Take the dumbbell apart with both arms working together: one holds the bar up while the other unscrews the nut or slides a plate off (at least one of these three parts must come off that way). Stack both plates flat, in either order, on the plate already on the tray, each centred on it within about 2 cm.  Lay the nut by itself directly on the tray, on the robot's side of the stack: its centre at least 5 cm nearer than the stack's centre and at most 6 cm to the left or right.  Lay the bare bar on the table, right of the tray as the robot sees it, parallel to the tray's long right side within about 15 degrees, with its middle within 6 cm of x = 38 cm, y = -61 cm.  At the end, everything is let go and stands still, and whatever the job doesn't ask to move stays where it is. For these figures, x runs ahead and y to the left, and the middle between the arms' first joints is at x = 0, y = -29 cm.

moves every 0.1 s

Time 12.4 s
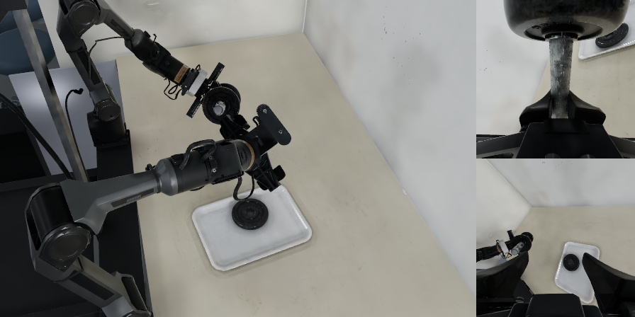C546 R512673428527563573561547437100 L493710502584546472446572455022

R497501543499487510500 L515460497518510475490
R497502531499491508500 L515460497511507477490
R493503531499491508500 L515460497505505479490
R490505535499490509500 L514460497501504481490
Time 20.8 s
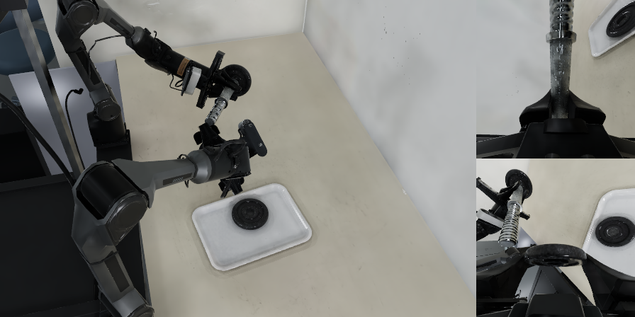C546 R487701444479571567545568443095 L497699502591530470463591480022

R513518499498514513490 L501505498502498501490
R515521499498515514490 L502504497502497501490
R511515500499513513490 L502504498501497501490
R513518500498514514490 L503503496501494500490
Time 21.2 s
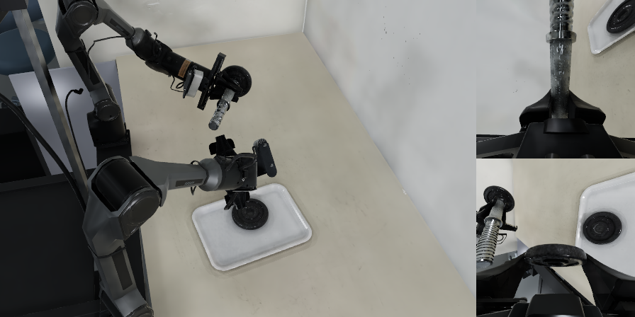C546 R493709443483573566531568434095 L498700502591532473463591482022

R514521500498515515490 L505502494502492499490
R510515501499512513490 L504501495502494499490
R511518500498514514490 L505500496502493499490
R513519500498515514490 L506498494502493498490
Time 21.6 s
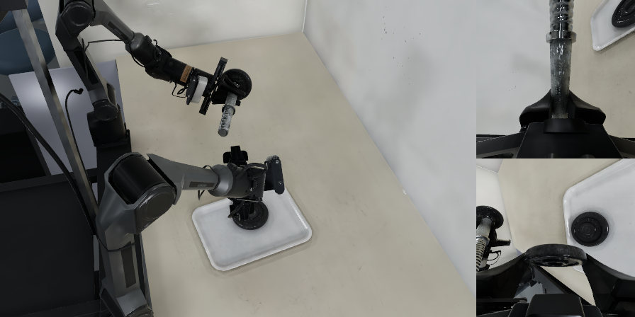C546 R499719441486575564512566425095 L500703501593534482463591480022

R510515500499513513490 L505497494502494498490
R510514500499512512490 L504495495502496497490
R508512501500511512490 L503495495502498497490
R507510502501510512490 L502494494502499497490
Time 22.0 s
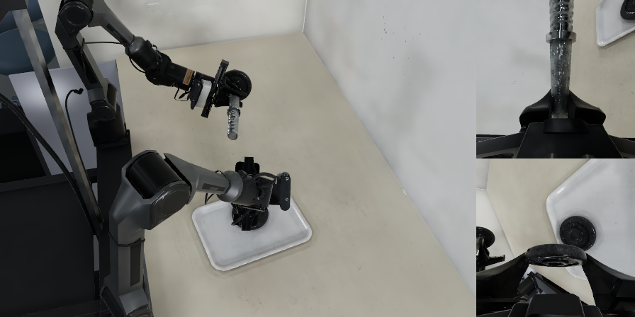C546 R504727440488578562496562421095 L501703501593534490464591478022

R506507503501509510490 L502494493502501497490
R504503505502507509490 L502494492502502497490
R503500506502506508490 L501494492502503497490
R503498506503505507490 L501494492502503497490
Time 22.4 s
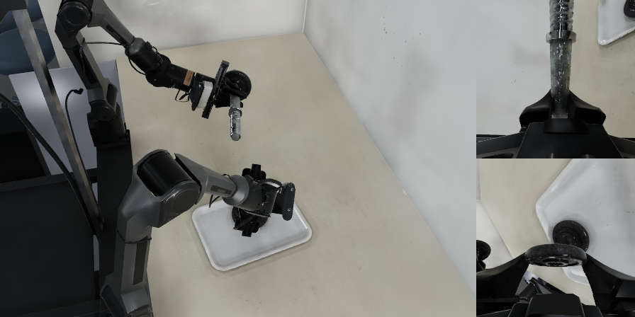C546 R506732439489579560487559420095 L502704501594534493465591478022

R503497506503505507490 L501494493502504497490
R502497506503504507490 L501494493502504497490
R502497506503504507490 L501494493501504497490
R501495506503504506490 L501494494501503497490
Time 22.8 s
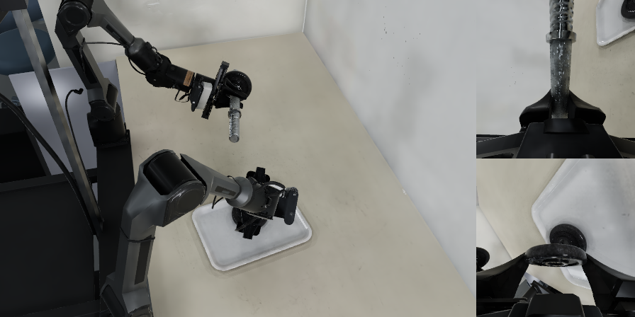C546 R508734438490580559482557420095 L502703500594534491465591480022

R499493507502516516490 L501494496
R498491507501529526490 L501496498
R497490507500539535490 L500497500
R497490507500541537490 L500498500
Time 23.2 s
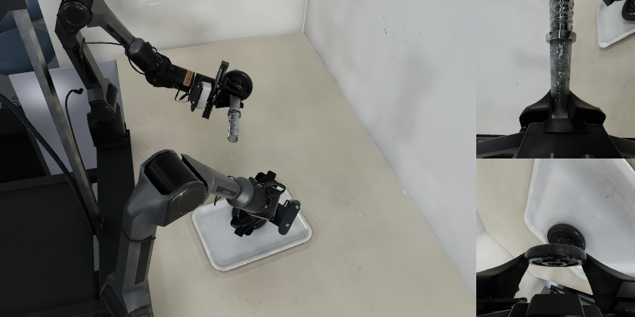C546 R508734438491580559446546430095 L502702499594533490466592481022

R496491507500542538490
R495491507500541538490
R495491506500542538490
R495491506500542538490
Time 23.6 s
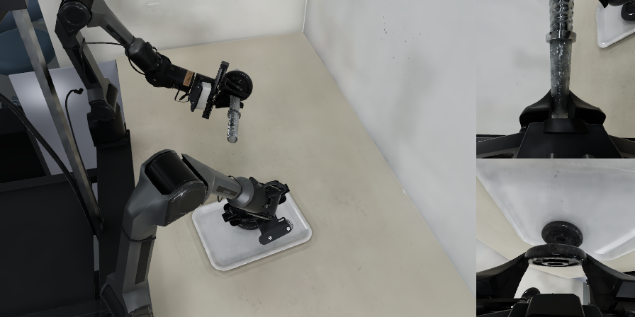C546 R508734438491580560408517464095 L502703499594533490466592481022

R495491506501528527490
R495491506502514517490
R495491506503504508490
R495491506503501506490
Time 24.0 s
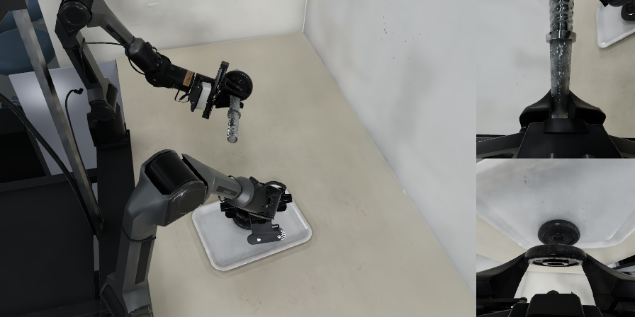C546 R509734438491580560402502483095 L502702499594533490466592481022

R495491506503500505490
R495491505503499505490
R494493505503498504490
R494495503502498504490
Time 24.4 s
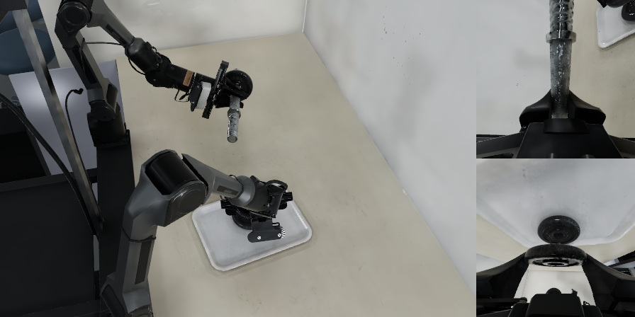C546 R508733439489578561401500483095 L502702499594532490466592481022

R495497502501499503490
R498498501
hold
hold
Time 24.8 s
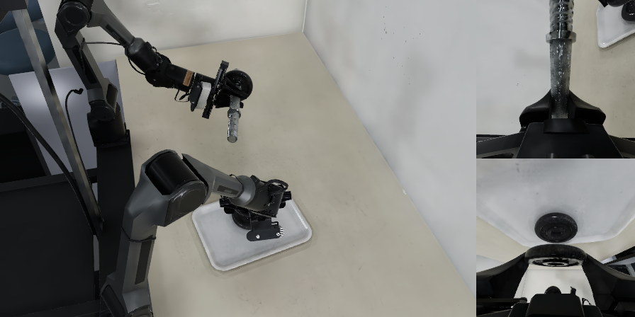C546 R507732440488578562402498482095 L502702499594532490466592481022

hold
R499509501501500500490
R498517502
R498522502
R499522501501501499490
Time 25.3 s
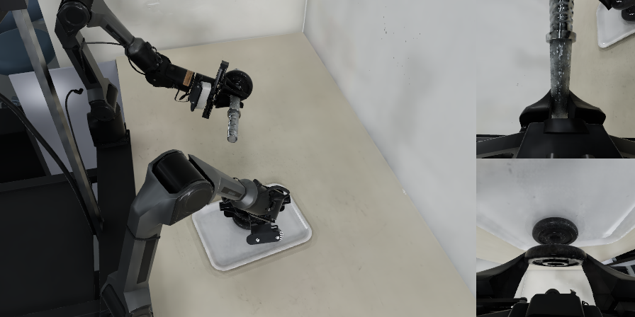C546 R507736440486577563402497482095 L502702499594532490466592481022

R499519501
R499516501
R498513501501501499490
R498511500
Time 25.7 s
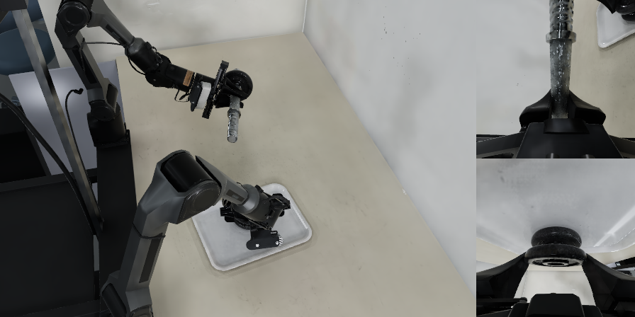C546 R507741440488576564402499483095 L502702499594532490466592481022

R498511500
R498511499
R497512499
R497510499
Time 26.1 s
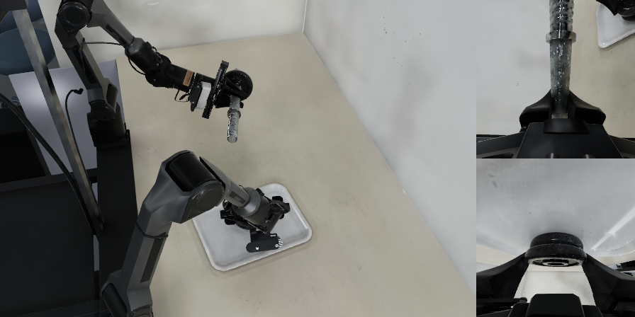C546 R507743441488576564401499483095 L502702499594532490466592481022

R497507499499500500514
R497504499499500500506
R497504499499500500505
R496505498
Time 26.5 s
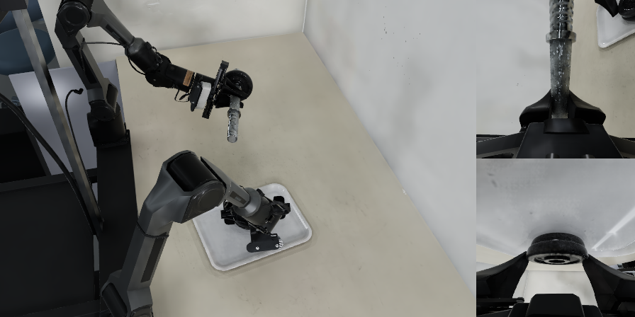C546 R508743441489575565401499483099 L502702499594532490466592481022

R495506497
R496506497
R496505497
R497505497
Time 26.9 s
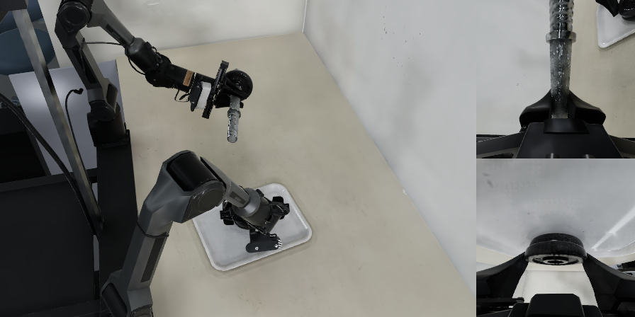C546 R507744441488575565401499483099 L502702499594532490466592481022

R498504497
R500503498
R500502499
hold
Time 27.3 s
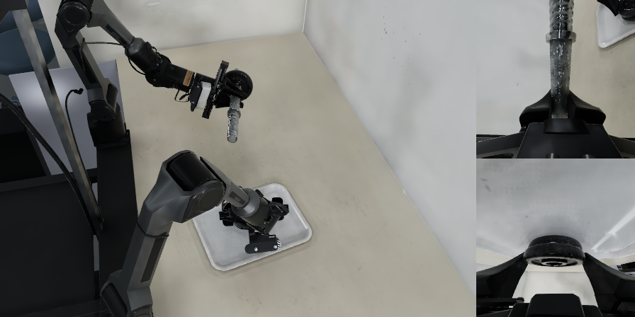C546 R507744441488576564401499483099 L502702499594532490466592481022

R500494499 L500501500492498502490
R500486499 L500500500484495503490
R500476499499499498500 L500500500467491505490
R499469499498497496500 L500501500455488507490
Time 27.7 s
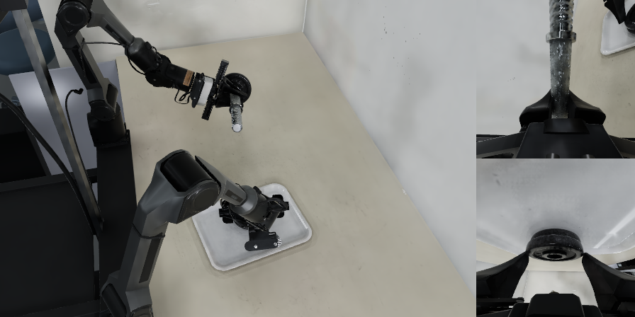C546 R507741440489576564401499484099 L502702499594533490466588467022

R498471498495494490500 L500501500445485508490
R498476497493492484500 L500501500441484509490
R499481497492491480500 L500501500439484509490
R499484495492490478500 L500501499438483510490
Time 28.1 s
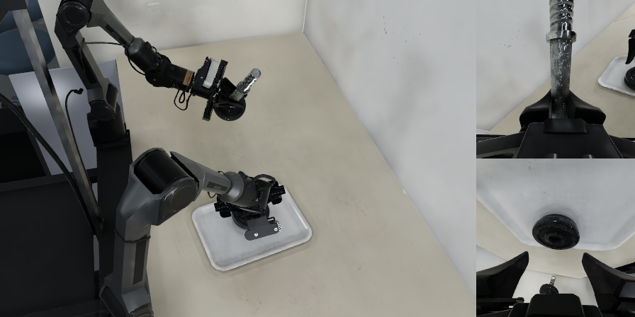C546 R506733440495581559404513475099 L502702499594532490475548416022

R499485495492491478500 L500502499437483510490
R499485495493491477500 L500502499437483510490
R500484496494491477500 L500502500437483510490
R501483496495490476500 L500502500437483510490
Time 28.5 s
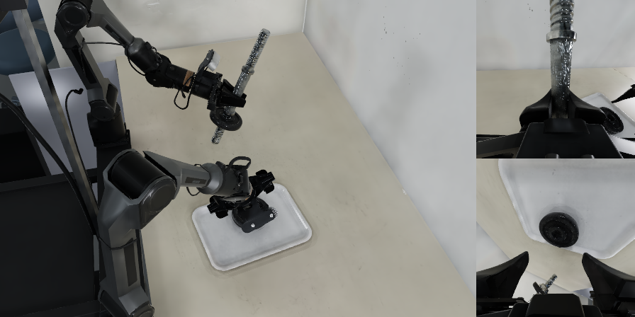C546 R504728438510585552415534461099 L502702499594532490499474403022

R501482497497490476500 L500502500437483510490
R501481498498490476500 L500502500437483510490
R501480499499490476500 L500502499437483510490
R501479501501489476500 L500501499437483510490
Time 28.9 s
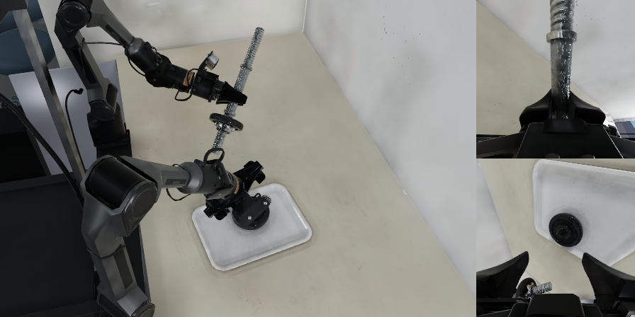C546 R502723437525581553431553450099 L502702500594532490521420443022

R501478502502489476500 L500501499438484509490
R501477503503488476500 L500501499440484509490
R500475504505487476500 L500500499452487507490
R500475505506486475500 L500500499462490505490
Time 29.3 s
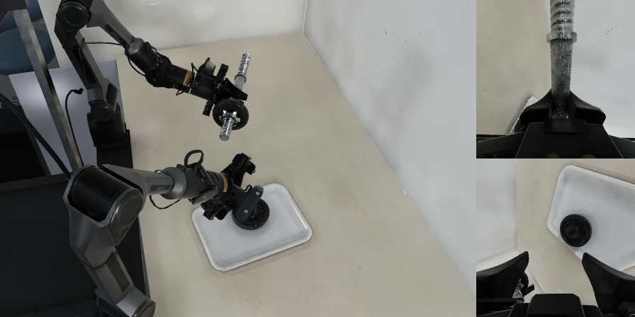C546 R501717437536572559452569445099 L502702500594533491533406503022

R500474507508485476489 L500500499478495503490
R498472509510485478489 L500500499489498501490
R496470512511484480490 L500500499495499500490
R496469512512484481495 L500500498
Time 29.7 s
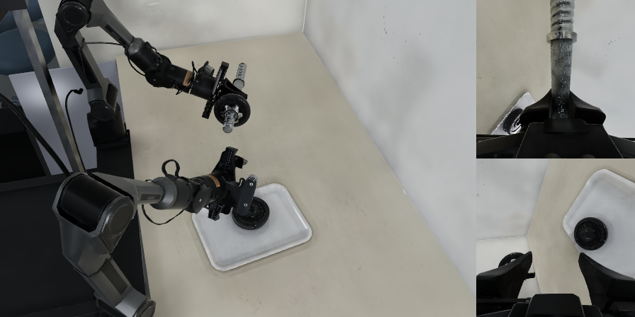C546 R500711439540558571479581446085 L502702499594532490534407516022

R496468512513483482500
R495468513513482483500
R493468514513481485500
R493467515513480486500
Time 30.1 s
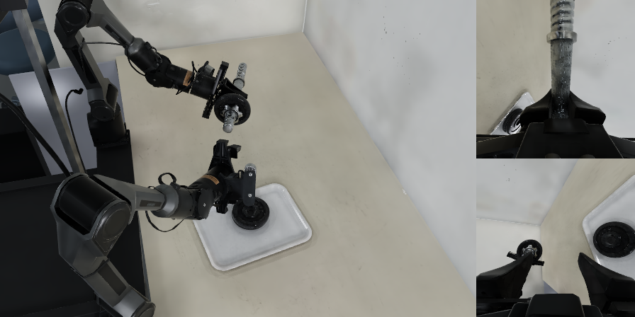C546 R499702443534540585502590456084 L502702499594532490533407516022

R492468516513479488500
R491470517512477490500
R493475520509479492500 L499502500
R495480521507482494500 L499502500
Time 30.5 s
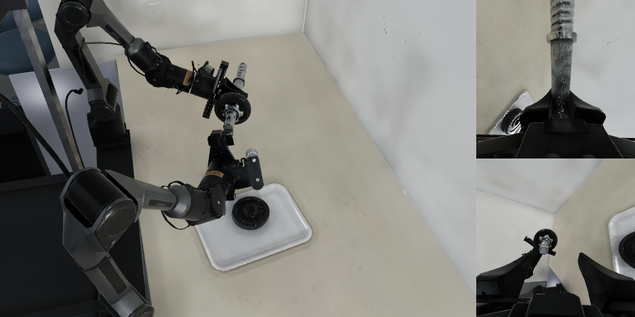C546 R496694448518528594519593469084 L502702499594531490533407517022

R497486519505486495500 L499502500
R499490512504491497500
R500494510503494498500
R502497510502497499500
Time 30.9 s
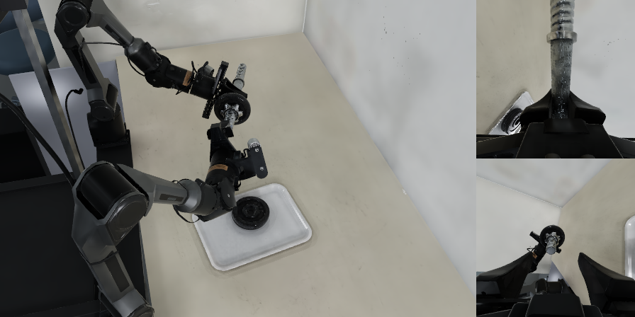C546 R495692452508523597525594475084 L502702499594532490533407518022

R502497511
R502497511
R502497512
R504498512501499498500
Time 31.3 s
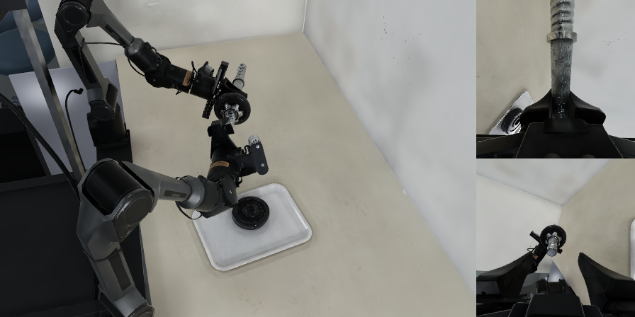C546 R495692455506523597525594476084 L502702499594532490533407518022

R504498509
R504499505
R504499503
R504498503
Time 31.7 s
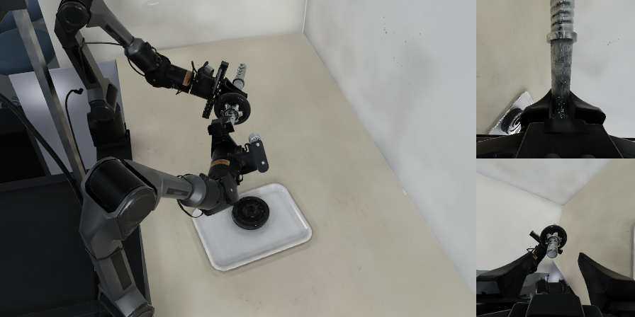C546 R495692456506523597526594477084 L502702499594532490533407518022

R504498503
R504498502
R503499502
R502500501
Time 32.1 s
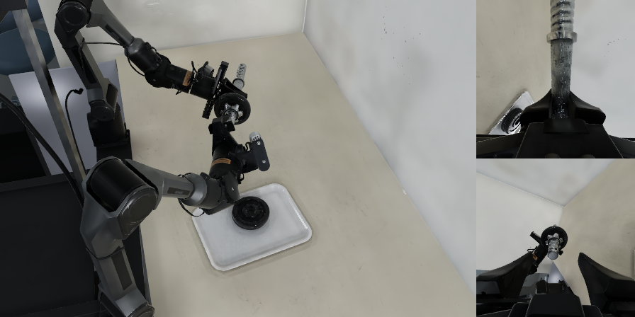C546 R496691457506522597527594477084 L502702499594532490533407518022

hold
hold
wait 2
R498501506500501503500
R495501513501501506500
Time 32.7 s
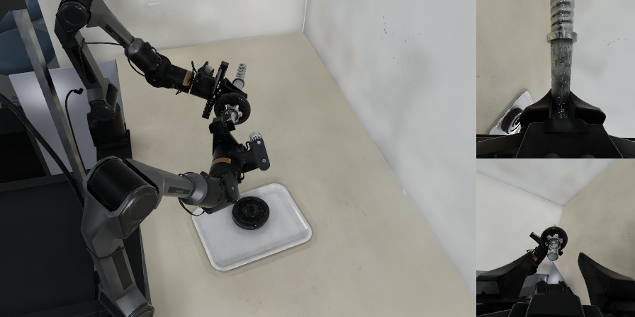C546 R496692458506522597526594477084 L502702499594532490533407518022

R494503525501503511500
R494505532502504515500
R497504524501504512500
R500504521501504511500
